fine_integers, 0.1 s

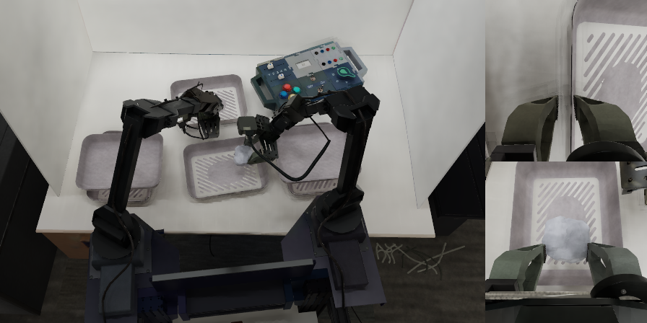R 261 -83 89, -5 56 -83, 100 5 -2, 50. L 430 32 27, 30 7 -95, 95 3 30, 17. Camera -425 15 1233, 50 -6 -86, -12 -99 0
26075,-8284,8860,-18288,-19126,-5373,5030,43013,3222,2664,20468,21271,3907,1713

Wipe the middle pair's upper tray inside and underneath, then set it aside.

26094,-8241,9025,-18259,-19147,-5414,3010,42041,2881,6632,20401,21154,3888,1924
